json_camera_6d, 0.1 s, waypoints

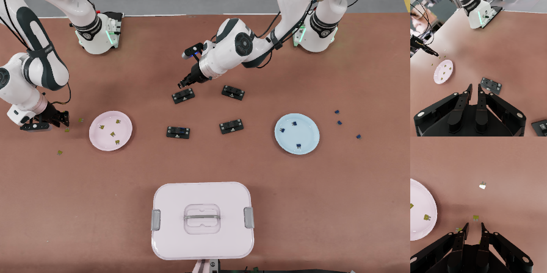R -608 -54 1090, 2 35 94, -100 9 -1, 35. L -90 -210 1028, -59 17 79, 62 -53 58, 18. Camera 1034, -2 -35 -94
{"right": {"position": [-0.608, -0.054, 1.090], "rotation": [0.092, 0.933, -0.347, -0.995, 0.095, -0.010], "gripper": 0.035}, "left": {"position": [-0.090, -0.210, 1.028], "rotation": [-0.516, -0.833, -0.202, 0.625, -0.527, 0.576], "gripper": 0.018}}

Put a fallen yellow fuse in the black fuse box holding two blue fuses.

{"right": {"position": [-0.609, -0.052, 1.088], "rotation": [0.099, 0.934, -0.344, -0.995, 0.101, -0.012], "gripper": 0.035}, "left": {"position": [-0.091, -0.210, 1.030], "rotation": [-0.514, -0.834, -0.200, 0.629, -0.525, 0.574], "gripper": 0.018}}
